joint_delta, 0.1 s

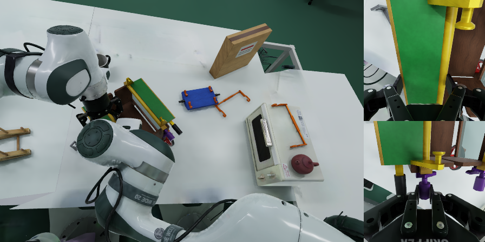R joints 14 -3 43 -113 -12 104 22, 311 25 218, 14 -22 -97, 63 -74 26, 21. L joints -25 -5 -1 -116 -14 100 -57, 423 153 222, -25 -13 -96, 62 -78 -5, 72. Camera 150 11 868, 43 -18 -89, -2 -98 19

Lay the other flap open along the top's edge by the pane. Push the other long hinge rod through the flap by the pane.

R500505505506480508530479 L497498497500497493499459
